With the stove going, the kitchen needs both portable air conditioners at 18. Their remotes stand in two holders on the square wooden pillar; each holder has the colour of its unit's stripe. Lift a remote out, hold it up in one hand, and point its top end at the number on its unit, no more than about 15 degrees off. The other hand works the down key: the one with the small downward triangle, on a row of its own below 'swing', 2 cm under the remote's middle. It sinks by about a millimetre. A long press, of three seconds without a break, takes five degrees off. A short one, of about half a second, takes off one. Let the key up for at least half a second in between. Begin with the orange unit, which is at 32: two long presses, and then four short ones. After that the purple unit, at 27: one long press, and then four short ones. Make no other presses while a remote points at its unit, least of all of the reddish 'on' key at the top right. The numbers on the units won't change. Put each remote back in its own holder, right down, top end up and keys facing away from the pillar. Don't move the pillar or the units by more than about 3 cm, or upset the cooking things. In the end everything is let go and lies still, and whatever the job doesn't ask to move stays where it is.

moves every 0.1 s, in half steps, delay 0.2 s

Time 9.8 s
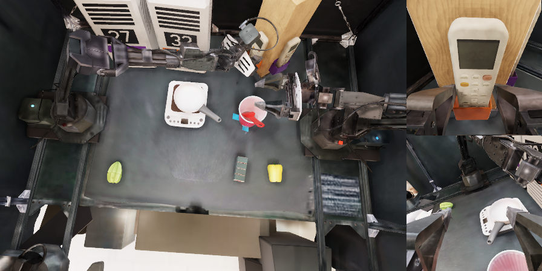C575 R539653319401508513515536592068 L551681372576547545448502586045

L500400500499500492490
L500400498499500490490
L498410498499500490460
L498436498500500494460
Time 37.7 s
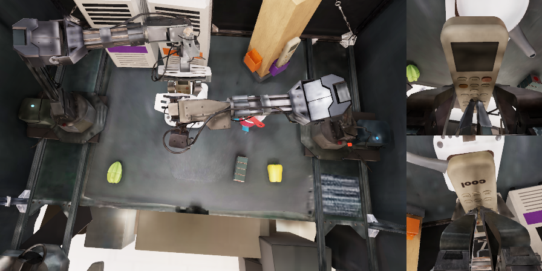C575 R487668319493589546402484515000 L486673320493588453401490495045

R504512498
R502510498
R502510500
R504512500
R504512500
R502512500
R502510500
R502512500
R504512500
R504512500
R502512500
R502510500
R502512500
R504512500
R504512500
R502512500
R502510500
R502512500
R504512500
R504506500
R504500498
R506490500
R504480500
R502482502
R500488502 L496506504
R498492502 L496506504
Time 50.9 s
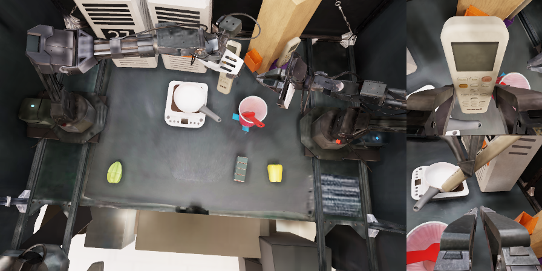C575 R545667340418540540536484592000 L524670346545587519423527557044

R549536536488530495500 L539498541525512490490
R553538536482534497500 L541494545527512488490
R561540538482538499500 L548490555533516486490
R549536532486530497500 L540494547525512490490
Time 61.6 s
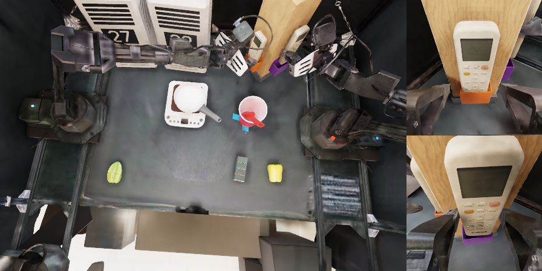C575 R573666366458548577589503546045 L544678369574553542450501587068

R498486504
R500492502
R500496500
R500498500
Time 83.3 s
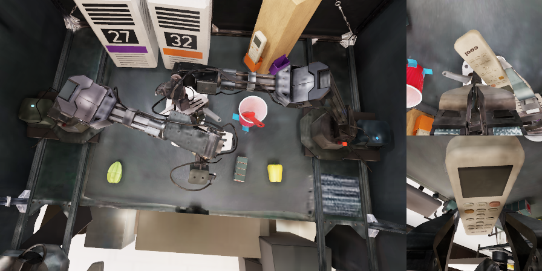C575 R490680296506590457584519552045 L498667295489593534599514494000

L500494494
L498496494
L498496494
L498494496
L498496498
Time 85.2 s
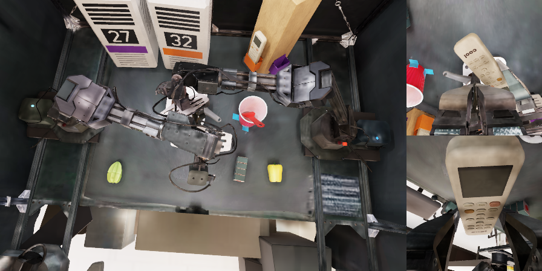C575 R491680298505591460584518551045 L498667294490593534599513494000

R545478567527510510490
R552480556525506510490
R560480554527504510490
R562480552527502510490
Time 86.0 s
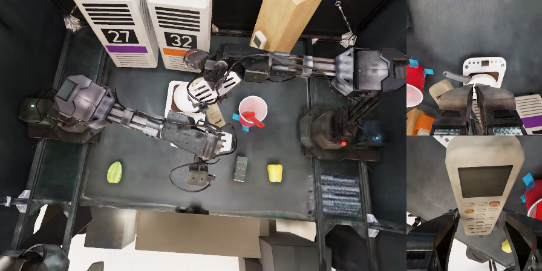C575 R508670316488599490586516549045 L498667294490593534599513494000

R576494546525500510490
R576496546527500510490
R576502546527500510490
R576506546527498510490
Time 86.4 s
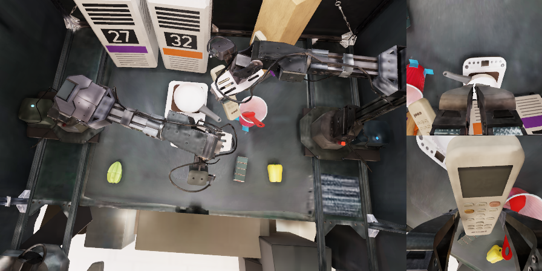C575 R521665323479598504584516551045 L498667294490593534599513494000

R576510546527498510490
R576512546527498510490
R574516547529500510490
R568520547527500508490
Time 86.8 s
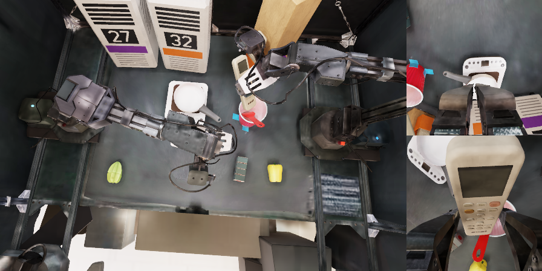C575 R535662329469593519582516555045 L498667294490593534599513494000

R566524547527500508490
R566526551529502508490
R558526546527502506490
R556526550527504506490
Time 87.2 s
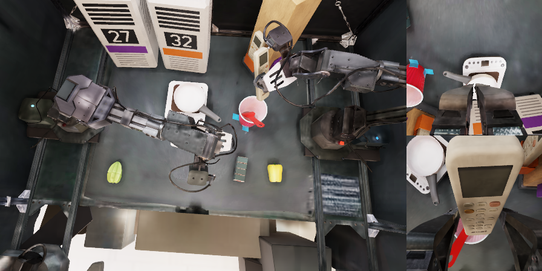C575 R547661336460585534581515557045 L498667294490593534599513494000

R558528556529506508490
R548526549524506504490
R548526553524508504490
R550524558528510504490
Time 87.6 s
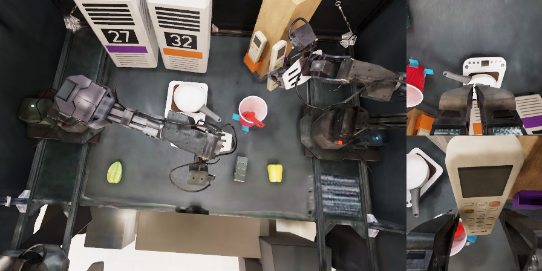C575 R558661344453573549581513557045 L498667294490593534599513494000

R542524551522510502490
R536524549520510499490
R530522548518510497490
R528520548518510497490
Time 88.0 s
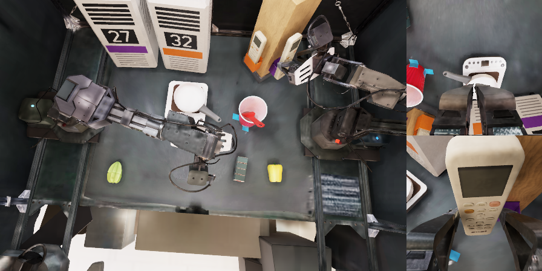C575 R566661352451561562583510555045 L498667294490593534599513494000

R523522540514508497490
R512524525508504493490
R508528521504504494490
R506530522502504494490
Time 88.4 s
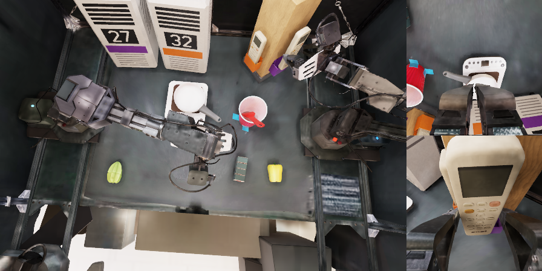C575 R571660359453552572586507551045 L498667294490593534599513494000

R506532524501504492490
R506534524499504492490
R504538522499504490490
R504538522499504490490
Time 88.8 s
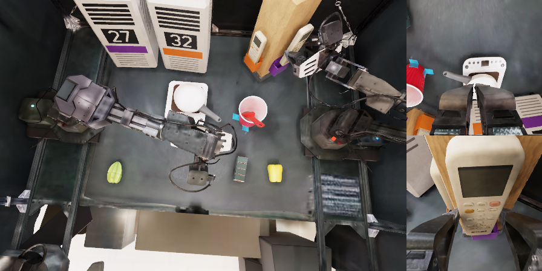C575 R572660362454548575587506549045 L498667294490593534599513494000

R501536520499502490490
R501536516497502490490
R501534510495502490490
R498532506493500490490
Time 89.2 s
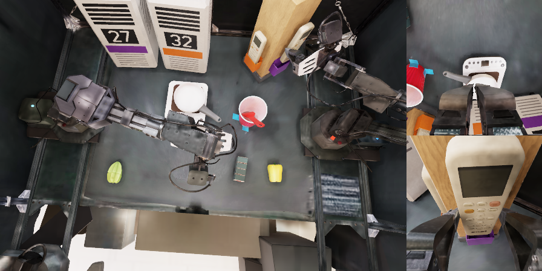C575 R573661365456545577588505547045 L498667294490593534599513494000

R498534504493500490490
R498534504493500490490
R498532504495500490490
R498524504495500492490
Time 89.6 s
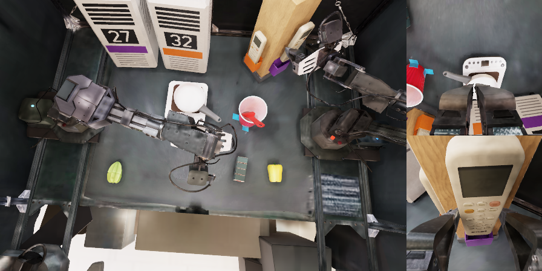C575 R574662365457546578588505547045 L498667294490593534599513494000

R500514502
R500508500
hold
hold
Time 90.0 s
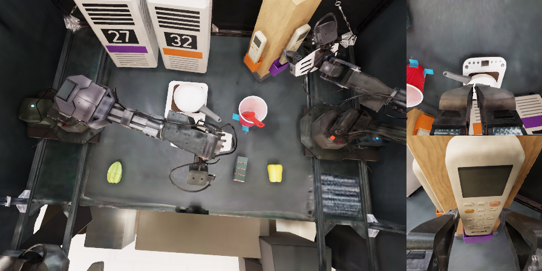C575 R573665366458549577589503546045 L498667294490593534599513494000

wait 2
R500506500
R500512500
R500512500
R498512500
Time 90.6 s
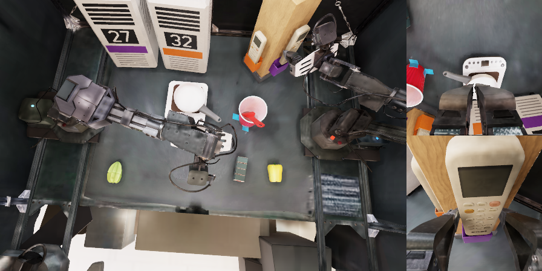C575 R573666366458549577588502547045 L498667294490593534599513494000

R500514500
R500514500
R498512500
R500514500
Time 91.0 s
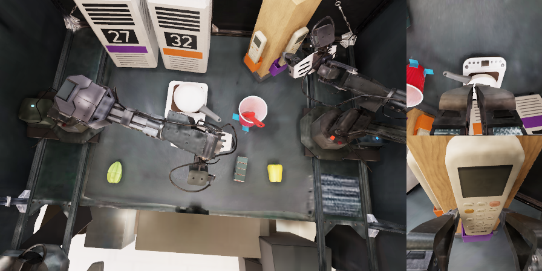C575 R573668366458549577589502546045 L498667294490593534599513494000

R500512500
R500514500
R502518498
R502520498
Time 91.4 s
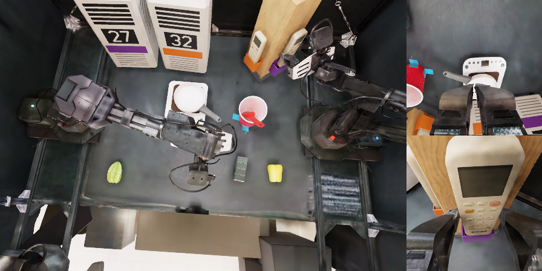C575 R573670366458548577588502547045 L498667294490593534599513494000

R504524498
R504526498
R502522498
R502520500
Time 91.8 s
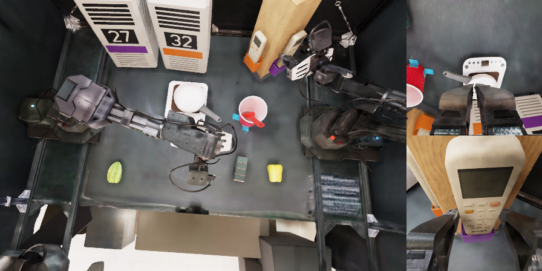C575 R573672366458548577588503547045 L498667294490593534599513494000

R502520500
R500516500
R500516500
R500516500500498500490
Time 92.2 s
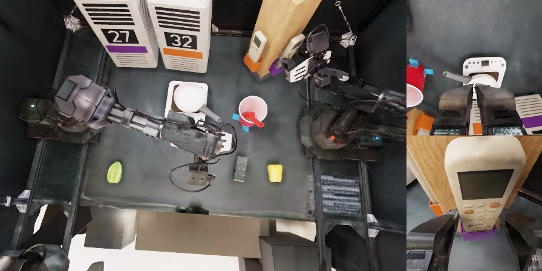C575 R573675366458549577588503547045 L498667294490593534599513494000

R500512500
R502512502
R502514504
R502512504
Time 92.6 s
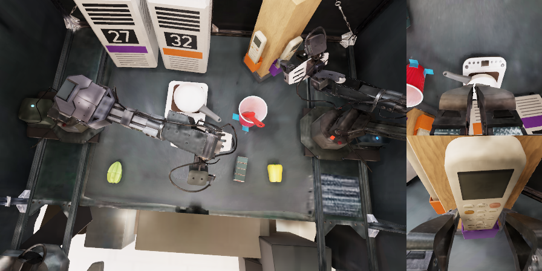C575 R572678366457549576588503548045 L498667294490593534599513494000

R504514502
R502514502
R504512504
R504506502
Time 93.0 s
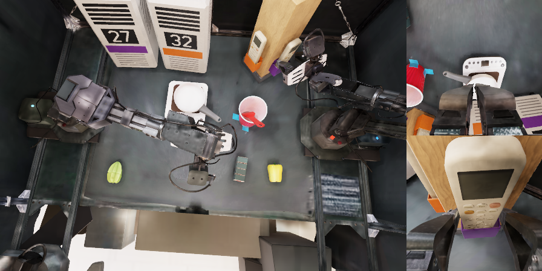C575 R572680366457549575588504548045 L498667294490593534599513494000

R504502502
R504502502
R506502502
R504502502
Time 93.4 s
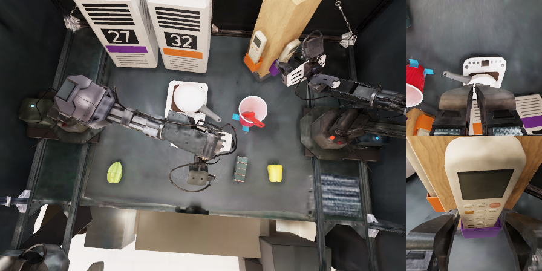C575 R572681366456549575587503549045 L498667294490593534599513494000

R504502502
hold
hold
R502502500500500500525 L502500500500500500540
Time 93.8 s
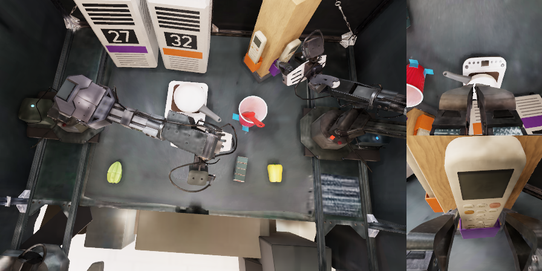C575 R573681367457549576588503548045 L498667294490593534599513494000

R500502500500500500525 L502500500500500500540
R500502500500500500520 L502500500500500500540
L502500498500502500539
R498496500 L502500500500500500526
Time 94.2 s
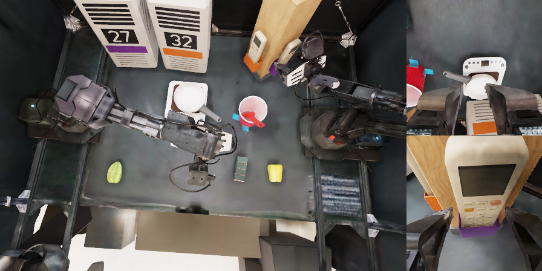C575 R573682366457549576588503548066 L498667294490593534599513494036

R498496500 L502500500500500498512
R498496500
hold
hold
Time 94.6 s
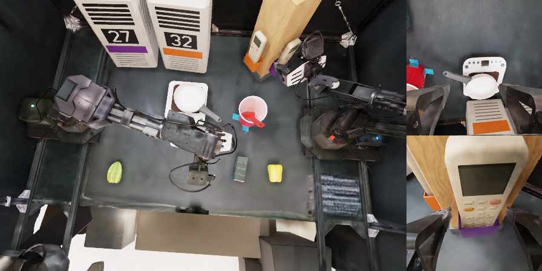C575 R573682366457549576588503548068 L498666294490594534599513494068

hold
hold
hold
R505492492
R511486483
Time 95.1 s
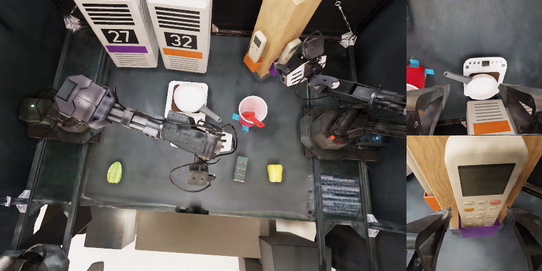C575 R573682366457549576588503548068 L498667294490594534599513494068

R512484477
R510490473498500504500
R508494475
R506496479500502502500
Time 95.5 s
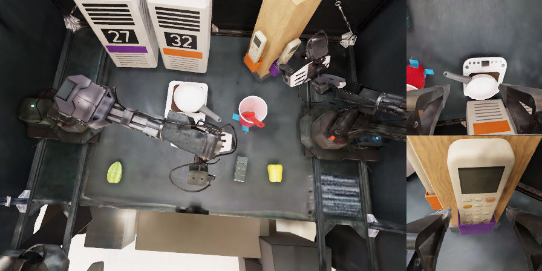C575 R575679364457548577588502547068 L498667294490594534599513494068

R505496484
R503496484
R505496484498498498500
R505496484
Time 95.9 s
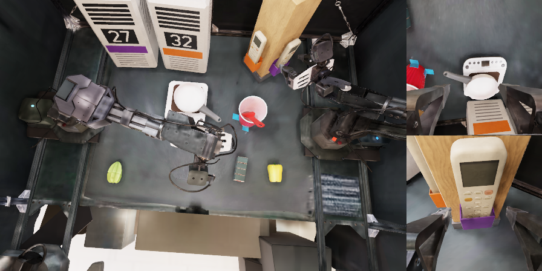C575 R576677361458547578589504546068 L498667294490594534599513494068

R503498490
R500500494
R498502496
R496502496
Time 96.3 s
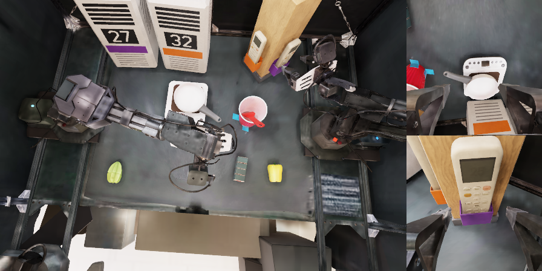C575 R578676360458547577589504546068 L498667294490594534599513493068

R496502496
R496502496
R496502498
hold
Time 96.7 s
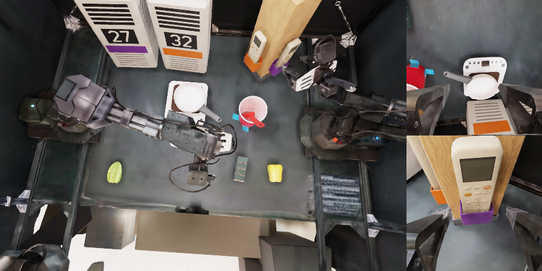C575 R578676359458548577589504546068 L498667294490594534599513493068

hold
hold
hold
hold
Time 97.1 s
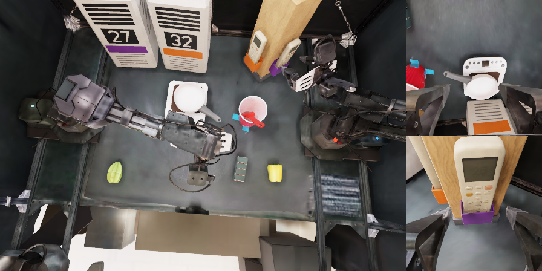C575 R577676359457548577588504547068 L498667294490594534599513493068

hold
hold
hold
hold
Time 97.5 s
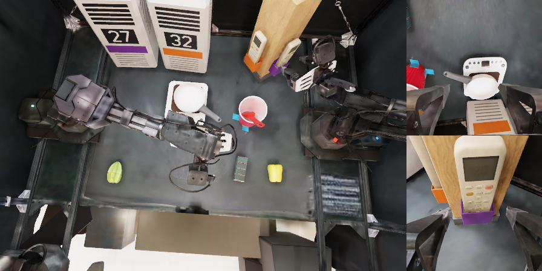C575 R577676359458548577588503547068 L498667294490594534599513493068

hold
hold
hold
hold
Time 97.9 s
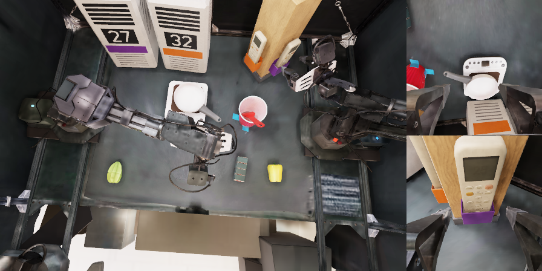C575 R577676359457548577588503547068 L498667294490594534599513494068

hold
hold
hold
hold
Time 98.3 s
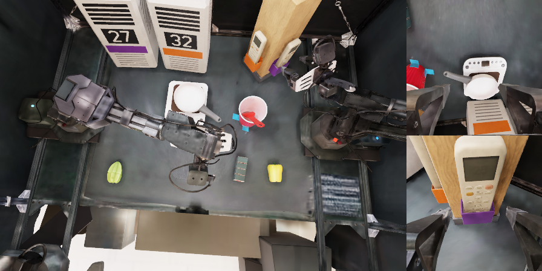C575 R577676359457548577588503547068 L498667294490594534599513494068

hold
